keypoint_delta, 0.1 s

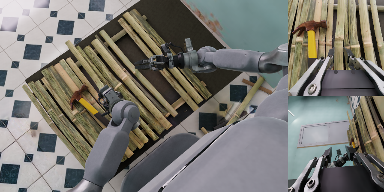R -27 960 374, -99 0 -12, 0 100 1, 48. L -167 1095 278, -36 82 44, 78 0 63, 28. Camera 1157, 0 97 24, 100 0 0

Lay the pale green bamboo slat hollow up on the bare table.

R500500500500495500500504500 L499493501479499482523499518
